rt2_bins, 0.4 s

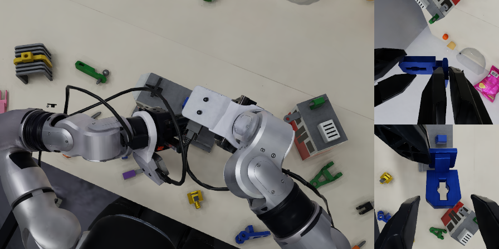R 288 -34 303, 24 30 -92, 97 -6 23, 52. L 275 15 277, 60 -61 -52, 19 74 -64, 6. Camera 105 -42 946, 23 10 -97, 40 -92 0

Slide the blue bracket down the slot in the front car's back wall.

0 130 130 120 128 128 128 94 128 128 128 128 128 128 255
